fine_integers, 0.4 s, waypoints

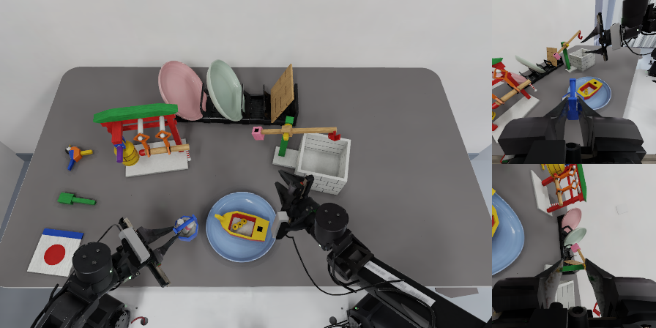R 306 -101 186, 83 50 -24, 35 -14 93, 40. L 177 146 180, 62 -69 -36, -77 -62 -14, 14. Camera -3 -9 880, 45 -1 -89, 0 -100 1
30600,-10139,18630,13427,17106,15927,3986,17721,14574,17961,20402,-11025,14954,1371

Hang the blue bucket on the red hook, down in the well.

24249,-7054,18368,15387,21911,17409,3968,14076,9542,16859,16413,-14894,14198,0
